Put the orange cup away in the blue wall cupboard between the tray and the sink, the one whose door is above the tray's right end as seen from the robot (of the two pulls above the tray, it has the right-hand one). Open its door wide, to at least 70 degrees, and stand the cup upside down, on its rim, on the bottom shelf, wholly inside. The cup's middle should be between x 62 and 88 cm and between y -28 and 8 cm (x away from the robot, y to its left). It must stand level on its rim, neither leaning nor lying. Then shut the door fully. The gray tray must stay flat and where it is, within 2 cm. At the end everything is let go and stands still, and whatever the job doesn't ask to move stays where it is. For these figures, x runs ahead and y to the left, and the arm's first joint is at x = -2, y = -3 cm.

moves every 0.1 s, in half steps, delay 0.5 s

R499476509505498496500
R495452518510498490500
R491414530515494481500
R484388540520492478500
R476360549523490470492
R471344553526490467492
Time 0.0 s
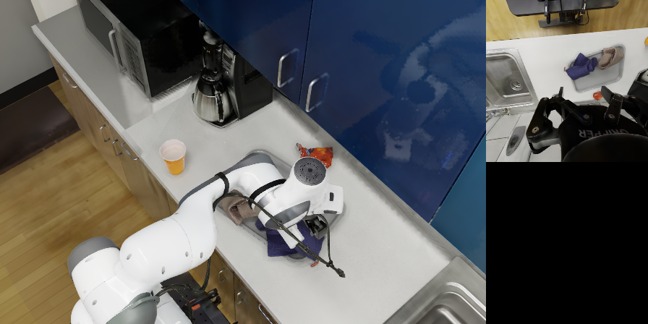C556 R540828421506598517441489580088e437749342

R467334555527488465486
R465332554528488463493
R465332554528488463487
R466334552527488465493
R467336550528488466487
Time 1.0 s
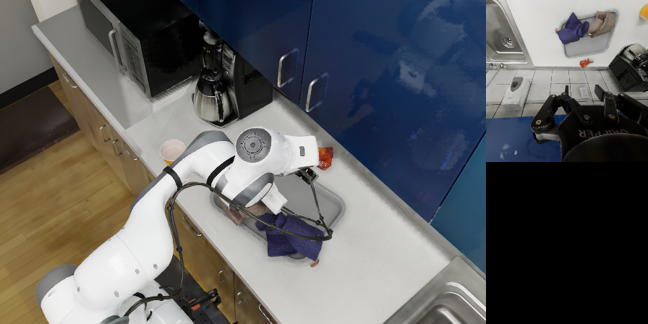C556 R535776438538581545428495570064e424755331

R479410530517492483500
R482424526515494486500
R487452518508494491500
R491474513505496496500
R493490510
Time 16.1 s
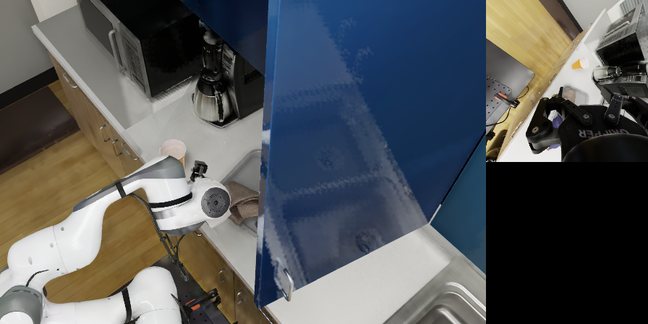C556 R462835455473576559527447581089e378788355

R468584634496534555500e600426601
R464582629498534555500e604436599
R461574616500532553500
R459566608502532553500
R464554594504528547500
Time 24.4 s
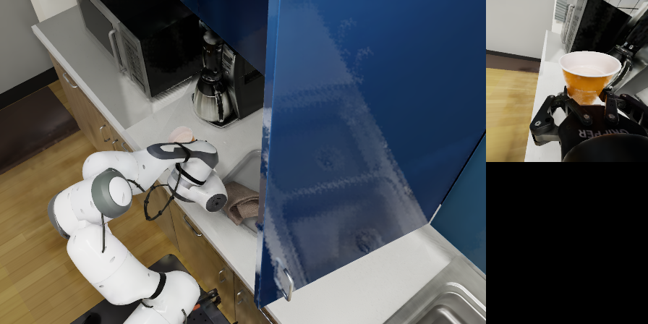C556 R455879520472542586580461545070e411773402

R592410435495502426490
R592404435495502423490e413538440
R591398432495504423490
R589390428494506421490
R585382423493508419490
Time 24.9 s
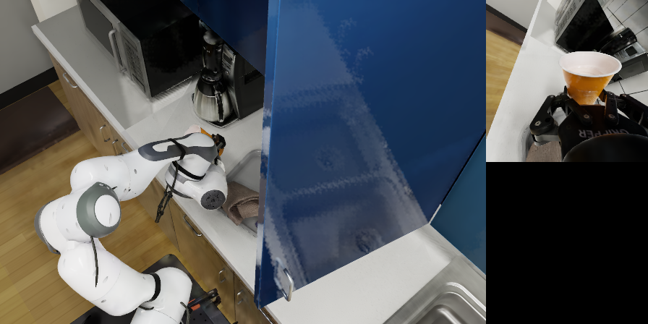C556 R473862510493548588556429543070e407766388

R582376420494510418490
R577368417493512419490
R574364415493512419490
R570360412493514419490
R569358411491516421490
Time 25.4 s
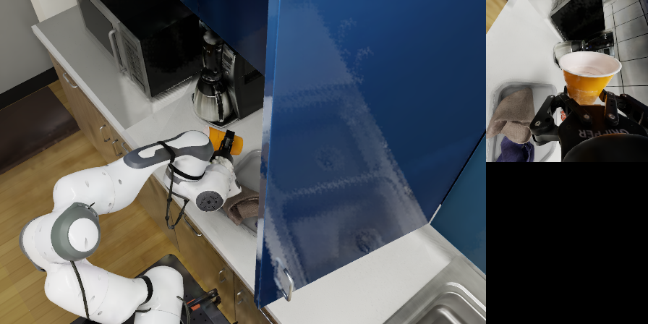C556 R489843499514546588524413542070e398768377

R566356412491518421490
R563354412490518423490
R562354414490520423490
R564352415489522424490
R567352417488524423490
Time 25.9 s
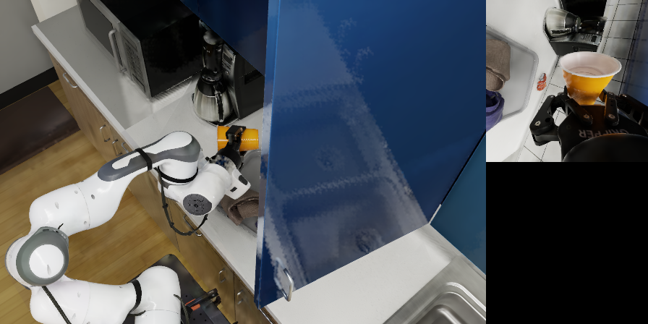C556 R503819486537536586488410543070e385780370

R570352420485526424490
R570350424484528425490
R568348433484528425490
R567346442481528426490e516562611
R569344450481528426490e530548618
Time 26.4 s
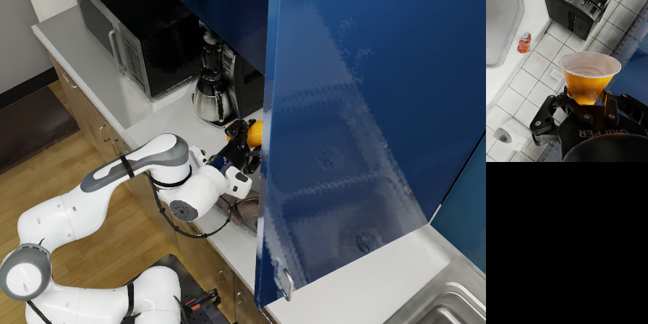C556 R513792472555518582456423546070e377793371

R572346455479528429490
R576346460477528431490
R579354467477528435490
R579362474476528437490e580510626
R573380482475526444490e580502609
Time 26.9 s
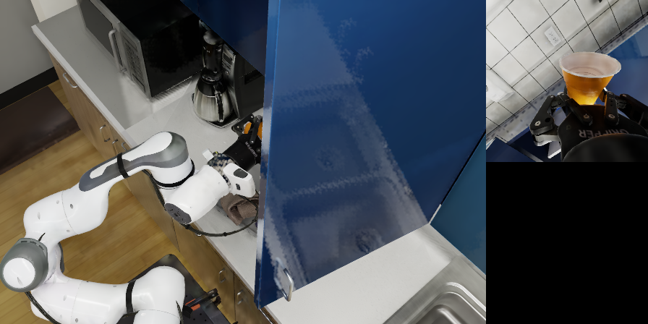C556 R525766458570497572437449559070e377802384

R568394489475524451490
R559414495479520461490
R554428499481518467490
R540452501486512478490e548488540
R528470505490508486490e532488524
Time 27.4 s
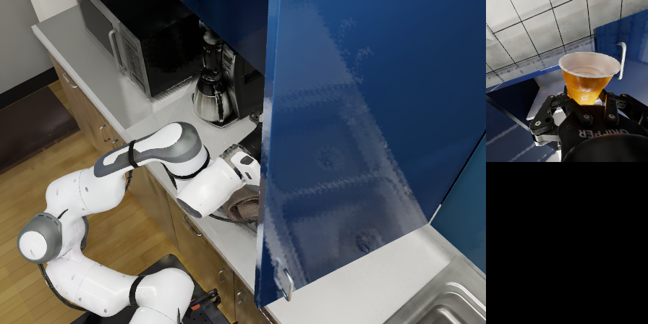C556 R538741450575477563433480572070e386804402

R517482507492506490490
R513488506495504494490
R513492506495504494490
R513494506495504494490
R514494505496504495490
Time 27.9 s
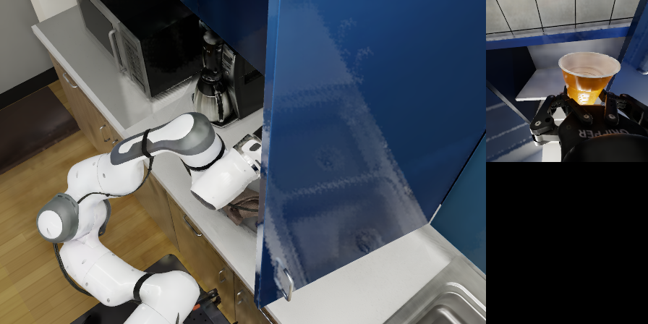C556 R545730449575470559437496578070e395803411

R512498504
R510500502
R508504503
R503504502
hold
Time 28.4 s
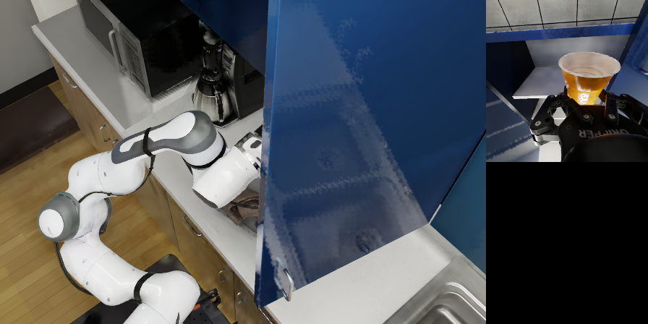C556 R545728449574469559438499578070e396802412

hold
R497500498
R497500498
R497500498
R497500498
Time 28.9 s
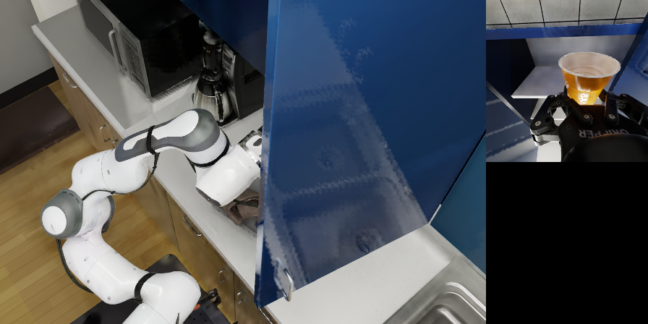C556 R547728450575469559438500579070e397802413

R497500498
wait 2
R496500499
R496500499
R517502517
R538502533
R568502552
R595500563
R608498565
R611494565
R598490558
R586488555
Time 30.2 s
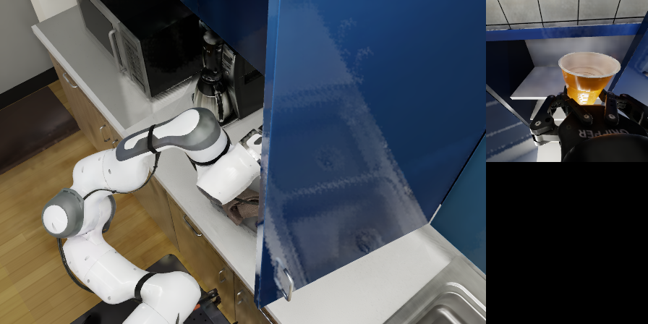C556 R548729453574469559438500578070e400802416

R570490546
R559494538
R541502526
R527508514
R515506506
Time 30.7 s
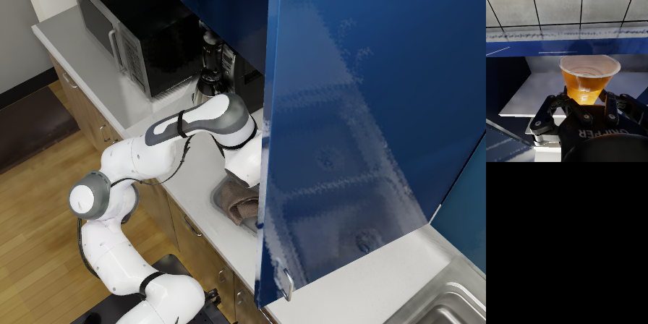C556 R565732465575470558439501579070e414802424

R507504500e507506505
R506500499e507504505
R506500499
R506500499
R506500499
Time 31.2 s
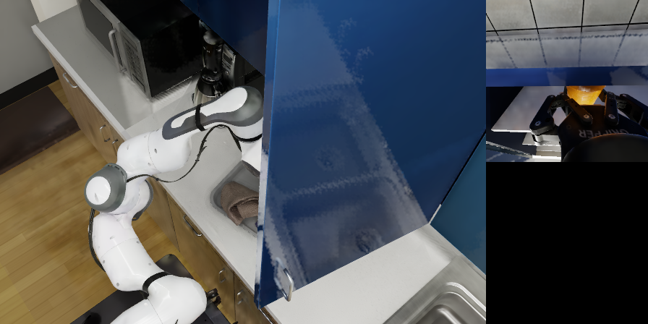C556 R572734470575470558439500579070e421802428

R506500499
R506500499
R506500499
R504500501
hold
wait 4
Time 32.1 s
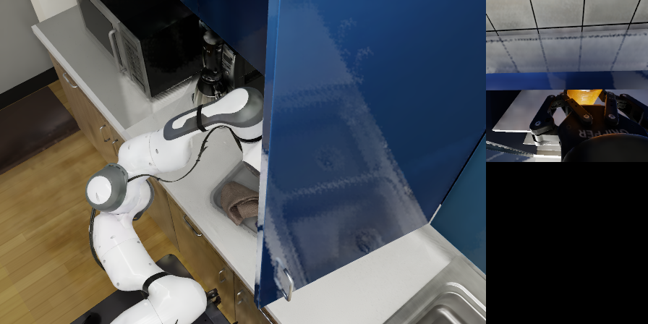C556 R573734470575469558439500579070e421802428

R498500503500498500519
R498500503500498500519
R498500503500498500519
R498498499500500500512
R498496496
R498496496
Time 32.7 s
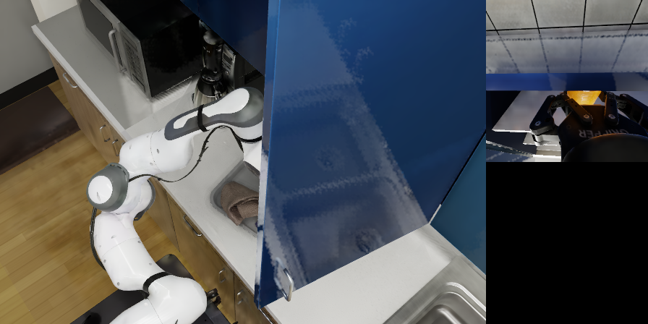C556 R573734470576469558439500579070e422803428

R498496496
R498496496
R498496496
R498496496
R498496496
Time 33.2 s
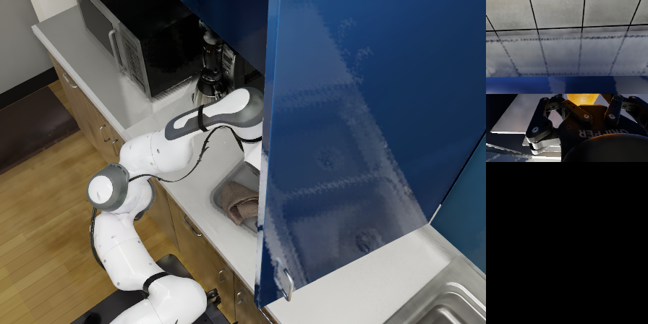C556 R573735471575469559439500579089e422803428

R498498496
R485500487
R472500478
R441504455
R414508438
R396514428
R389518425
R399522432495496504500
R415526441495496504500e407506438
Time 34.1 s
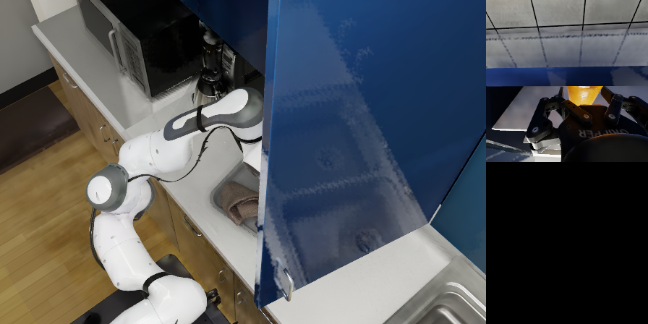C556 R571733468575468558439500579089e419803427

R446528462495498504500e438504457
R472530481493498503500
R491528492493500503500
R502524497493500503500
R503522499493500503500
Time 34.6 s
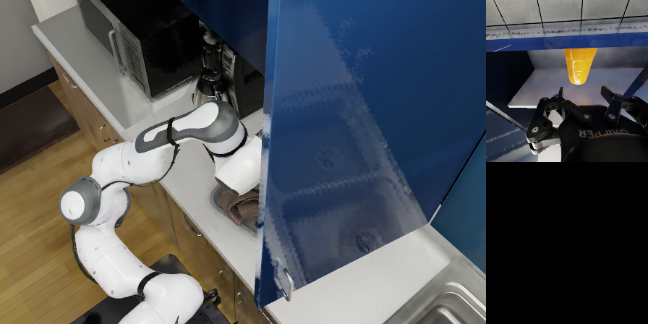C556 R554731455575467557440499580089e405803420

R502520501493500503500
R501518503493500503500
R499514504
R499510504
R498508503
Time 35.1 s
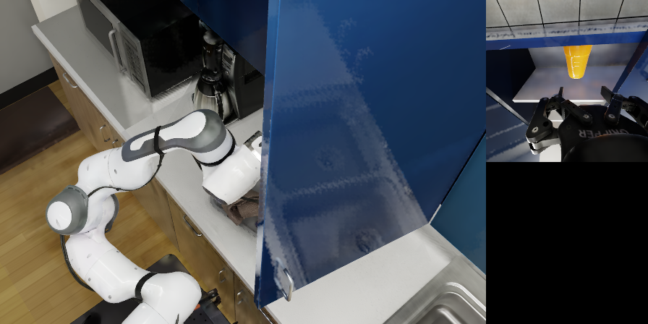C556 R550732452575467557439499579089e399803416

R498504503
hold
hold
hold
hold
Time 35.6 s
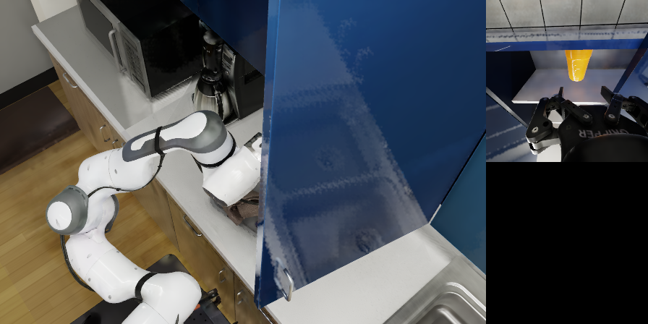C556 R551734452575469558439501580089e399804416

hold
hold
R491490474498500499500
R478482451494500498500
R457468419491500496488
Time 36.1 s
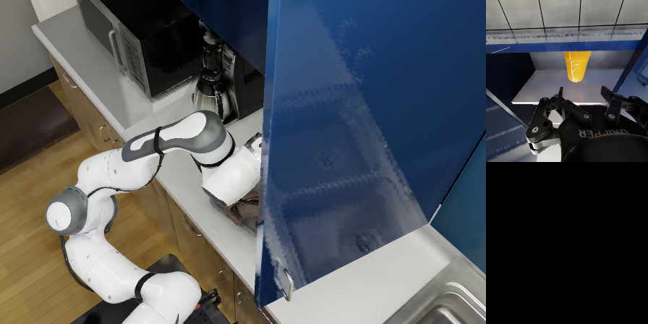C556 R550734453575469558439500579089e399804415

R438458396489498495488
R415456378486496493477e428472411
R403460367482494490487e421478396
R390464363480494486475
R388470364477494484486
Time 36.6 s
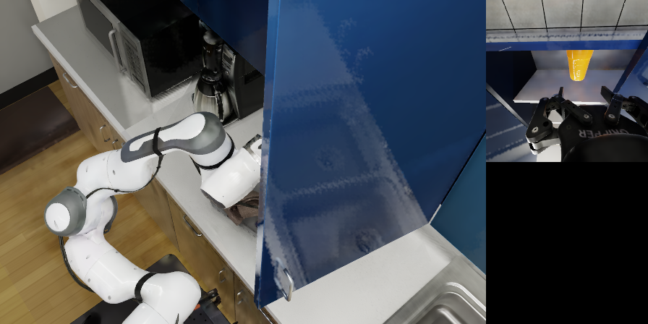C556 R549733448576471558440503580086e396803412

R388476364476494481475e427514391
R386478365475496480484e435522394
R388480367473496479475
R389482365473494479482
R395482359473494479477
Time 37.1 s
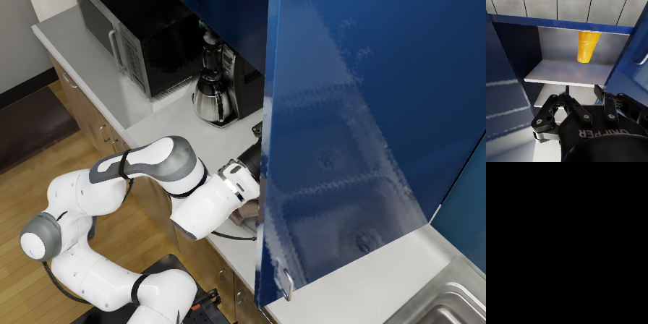C556 R532723422574474562440514579054e385801398

R401484356474496477487
R411484351473496479476e475506420
R419482347473496479486e483492415
R432478338473494479488
R445472330470492479500
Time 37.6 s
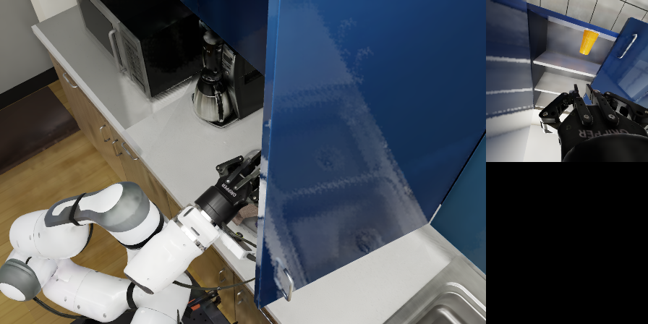C556 R511719396570477567440531574025e375805381

R478472322471492482500
R508470313469490486500
R559472320468486490500
R601474329469482493500
R652478372471478497500
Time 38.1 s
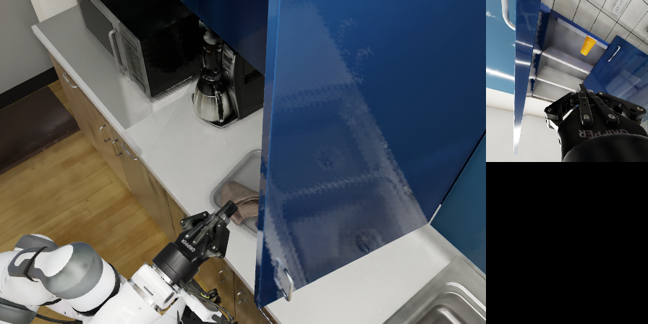C556 R493719367567481572442547566000e371806366

R686482410472476498500
R705486467477474498500e654358359
R709490504478474497500e664372383
R701492540483476496500
R693490558487478494500
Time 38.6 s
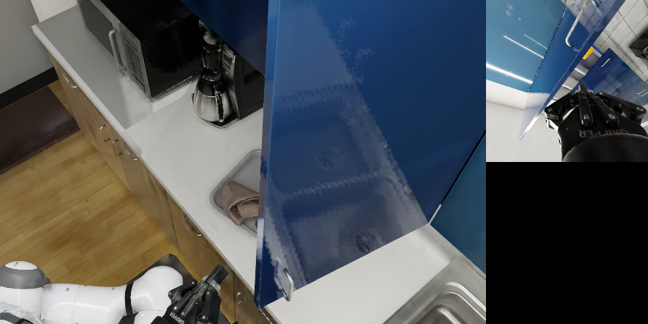C556 R497719336559488580439558554000e377793343

R677488571491480492500
R667482579495482489500
R647478575499484487500e638442474
R634476571501488488500e626452483
R612474560502490487500
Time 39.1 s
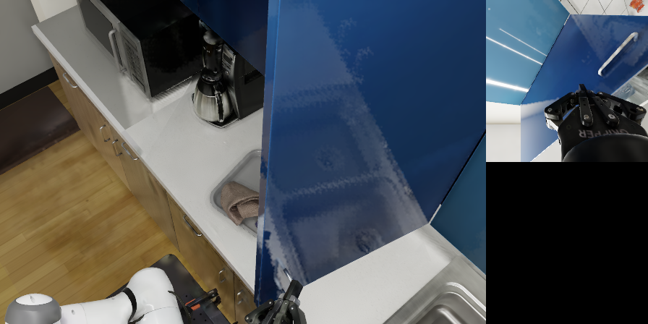C556 R530722338542497591428560536000e400774320

R594472551502494487500
R567470530502498487500
R550470513502502487500
R536470501502504487500
R528470498502506487500
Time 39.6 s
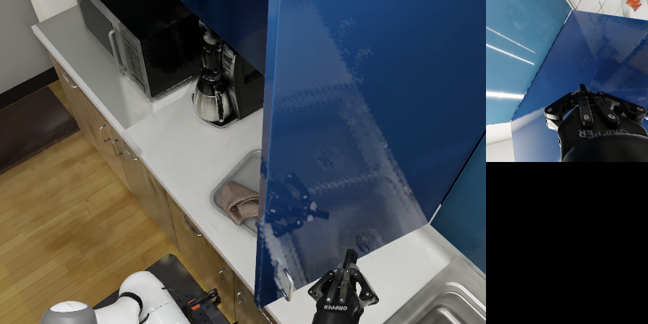C556 R553724354529499596424560524000e420764314

R526472498502504487500
R526474501502504490500
R525480503501504491500
R521488505499504494500
R515494503
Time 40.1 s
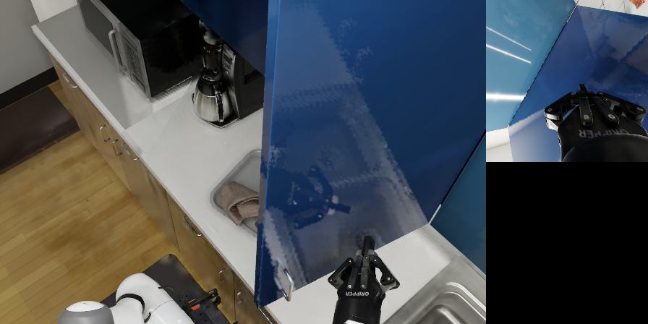C556 R558724358527498596423560522000e428762313

R507498500
hold
R497500498
R494502498
R496502499
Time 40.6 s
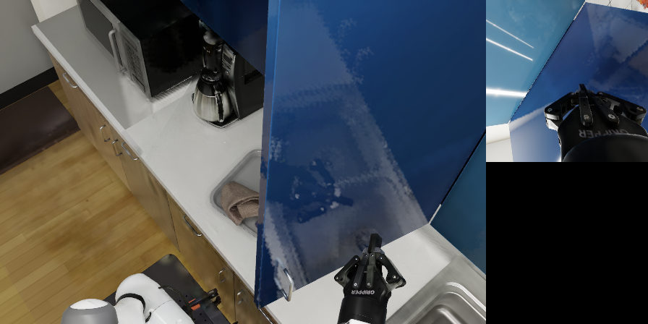C556 R561720358528496596427564524000e430761314

R496502499
R496502499
R494502501
R494502501
R494502501
R487502515
R480502532
R473502547502498501500
R468504556502496501500
R463506564499492502500
R459508569496488502500
R459508584496486502500
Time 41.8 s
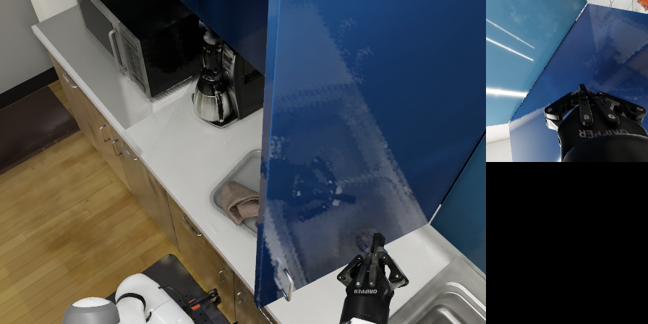C556 R561720359528496596427564524000e430761314

R452508605493480503500
R455508622493478503500
R459508630493478503500
R470508630493480503500
R483508630493484503500
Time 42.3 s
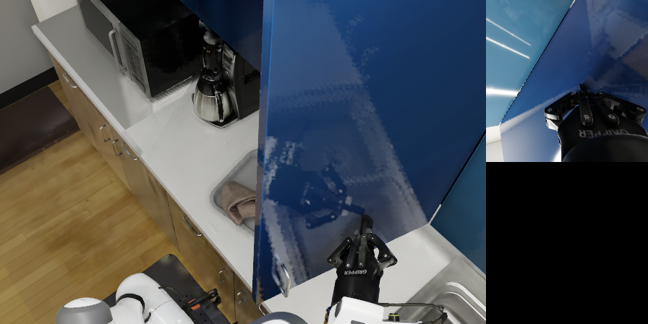C556 R556719368524497597427565520000e428761314

R498508625494488501500
R511508622493490500500e540480520
R521508614494494498500e545478524
R529508610494496498500
R536506603495498497500
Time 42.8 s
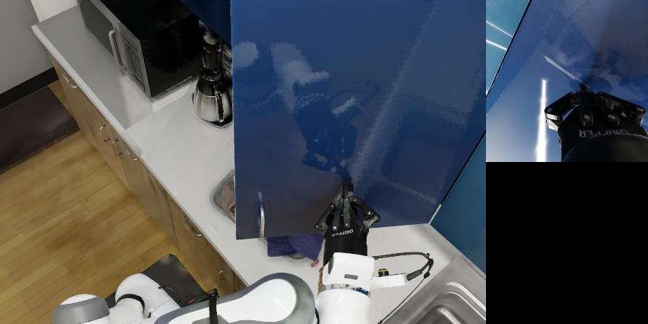C556 R549720389511501599426566508000e429760316

R542502597493500495500
R546500588493502495500
R551500581493504495500
R554500574493504495500
R553500568495506494500
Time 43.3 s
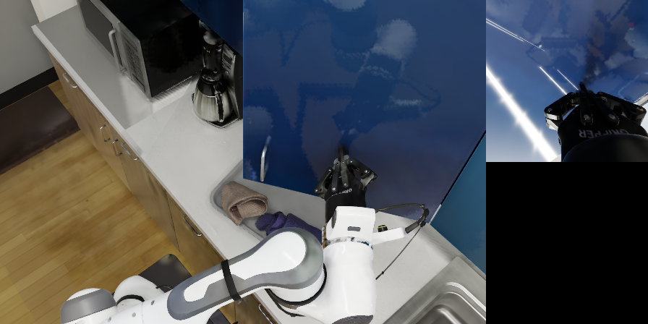C556 R551720409506503600425567503000e435757319

R553498561495506494500
R551498557496506495500
R548498550495506497500
R547500545495506497500
R541500538495506497500
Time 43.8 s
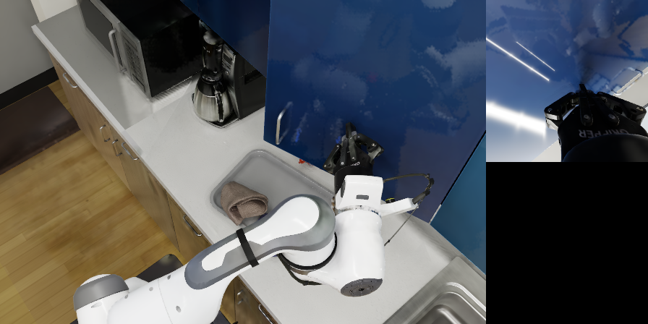C556 R557721422507505600427568502000e442753325

R539500535498506496500
R536500529498506496500
R532500524
R525500520
R521500515
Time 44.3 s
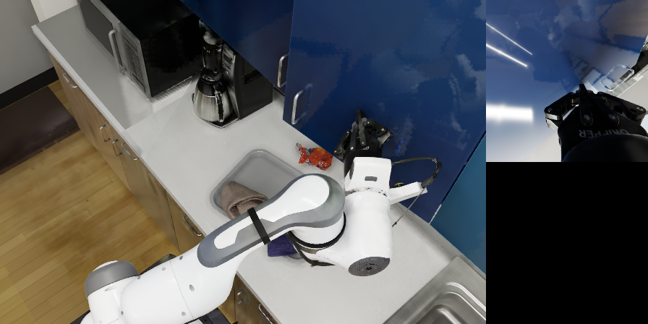C556 R562721430510507599428569502000e446751330

R516502511
R515502510
R515502510
R515502510
R513502509
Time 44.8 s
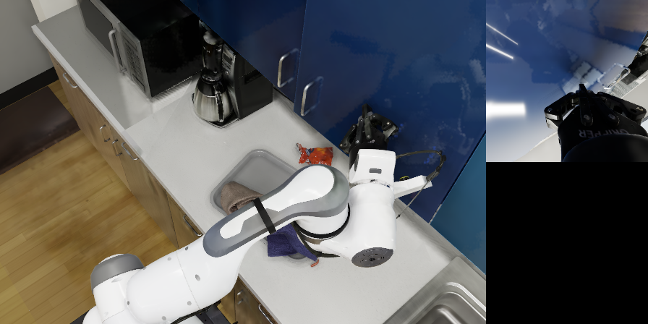C556 R565720432512507599429570503000e448750333

R512502508
R509502504
R504502501
hold
hold
R499500477
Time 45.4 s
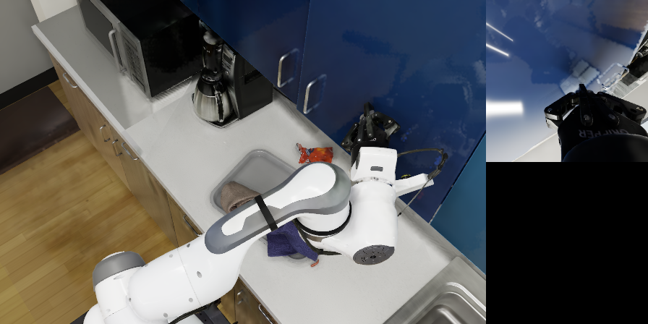C556 R567720433512507599429571504000e449750334

R495498458
R493496429500500500540
R483496408500498500540
R473498399497496501540
R465500396496494499540
R463504409494494501540
R465508424494494501540
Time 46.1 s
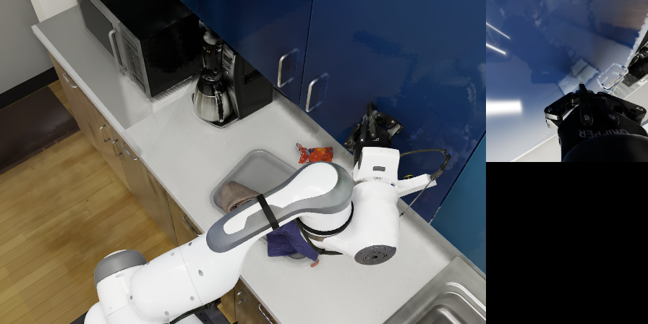C556 R569720431514507599430571505003e449750334

R468512451495494504540
R471516472495494504536
R473518486494494505526
R474520489492494504517
R474520489492494504507
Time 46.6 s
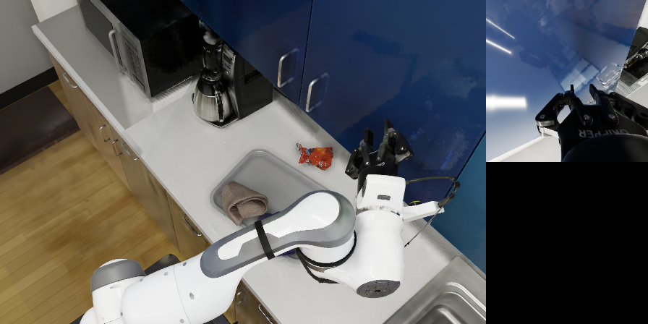C556 R568717415515505599431572507052e446751330

R475520490494494505500
R478514490497496505500
R482510490
R487508494
R492504497
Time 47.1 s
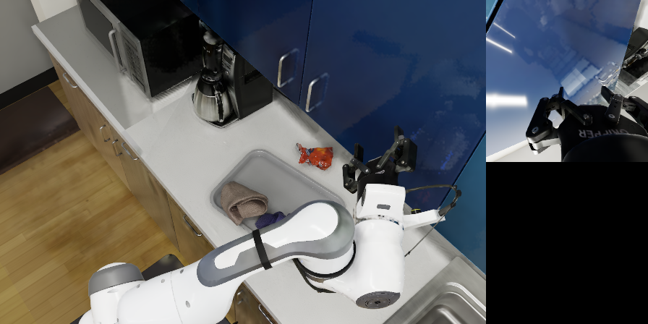C556 R567717413514505599431572506088e445752328

R496502502
hold
R502500504
R503498502
R504498501
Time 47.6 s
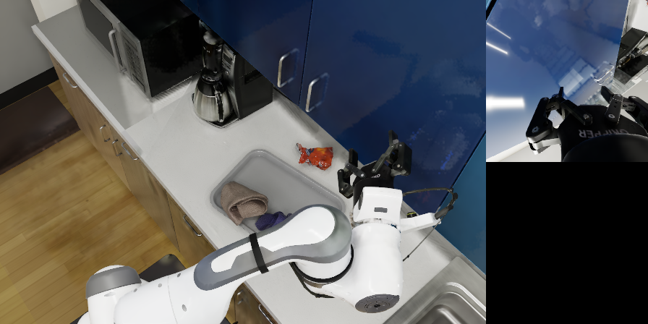C556 R564719411512507599429571504088e444752327

R504498501
R504498501
R504498501
R504498501
R504498501
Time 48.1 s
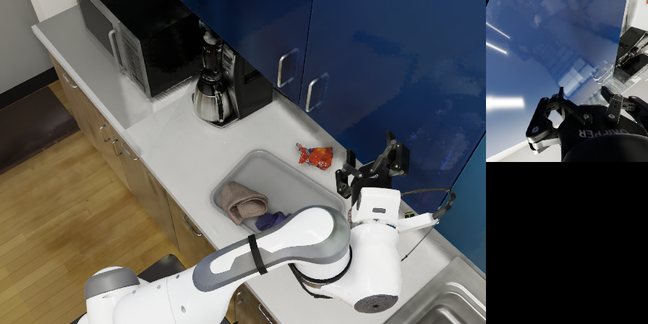C556 R564719411512507599429571504088e444752327

R504498501
R504498501
R504498501
R504498501
R504498501
R504500501
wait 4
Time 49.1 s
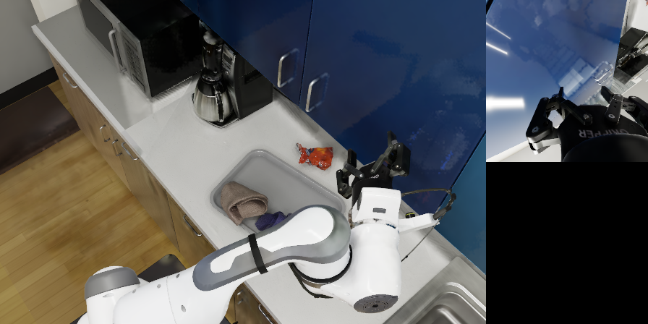C556 R564719411512507599429570504088e444752327

done
